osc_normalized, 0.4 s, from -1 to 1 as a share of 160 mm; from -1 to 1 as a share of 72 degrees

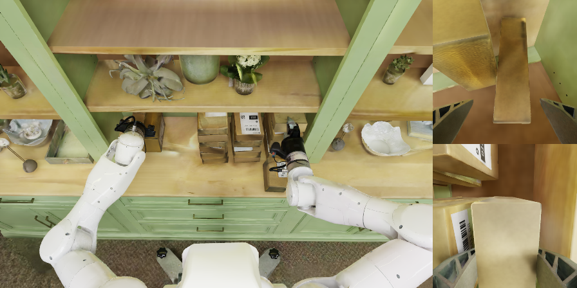R 614 -269 263, 99 0 -11, 11 0 99, 48. L 691 332 181, 81 15 -57, 4 95 30, 75. Camera -3 3 1085, 54 0 -84, -1 -100 -1

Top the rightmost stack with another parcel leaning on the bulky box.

[0.001, 0.002, 0.000, 0.000, 0.000, 0.000, 0.92, 0.045, 0.043, -0.011, 0.034, 0.017, 0.002, -0.76]
